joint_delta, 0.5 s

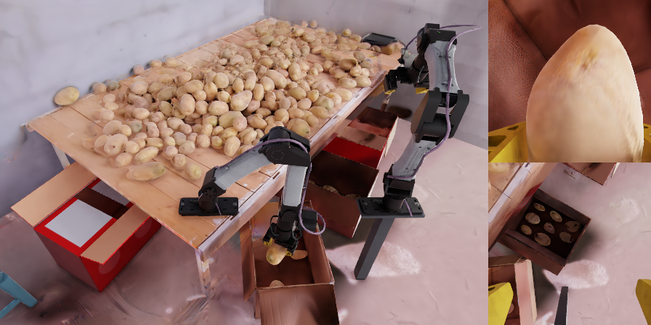R joints -14 77 97 -84 -5 -12, 269 -360 750, 44 -2 -90, -1 -100 2, 94. L joints -98 138 46 -3 1 -71, -37 62 266, -2 8 -100, -44 -89 -6, 64. Camera -747 198 1325, 75 -1 -66, -1 -100 0

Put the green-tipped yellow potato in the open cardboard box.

L481617556603487530458
